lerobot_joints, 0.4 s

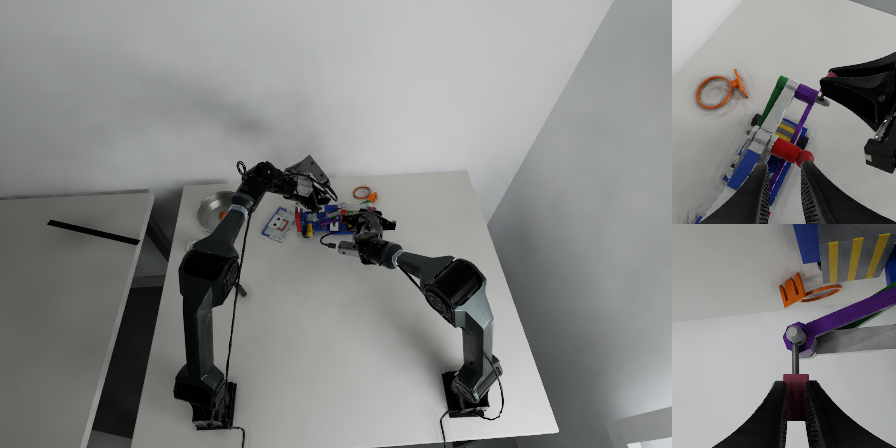R joints 37 112 -70 -80 42 -68, 464 -109 141, 85 -18 -50, 22 98 3, 13. L joints -18 122 -110 -43 57 59, 470 27 203, 28 -67 -68, -89 -45 8, 21. Camera -187 15 1029, 57 -2 -82, -4 -100 -1
{"right_j1.pos": 36.6, "right_j2.pos": 112.0, "right_j3.pos": -69.6, "right_j4.pos": -80.1, "right_j5.pos": 42.2, "right_j6.pos": -68.3, "right_grip.pos": 14, "left_j1.pos": -17.9, "left_j2.pos": 121.6, "left_j3.pos": -109.9, "left_j4.pos": -43.4, "left_j5.pos": 56.9, "left_j6.pos": 59.1, "left_grip.pos": 22}

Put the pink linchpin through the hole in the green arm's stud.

{"right_j1.pos": 36.7, "right_j2.pos": 112.3, "right_j3.pos": -69.2, "right_j4.pos": -80.7, "right_j5.pos": 41.9, "right_j6.pos": -67.5, "right_grip.pos": 0, "left_j1.pos": -17.9, "left_j2.pos": 121.6, "left_j3.pos": -109.9, "left_j4.pos": -43.4, "left_j5.pos": 56.9, "left_j6.pos": 59.0, "left_grip.pos": 22}
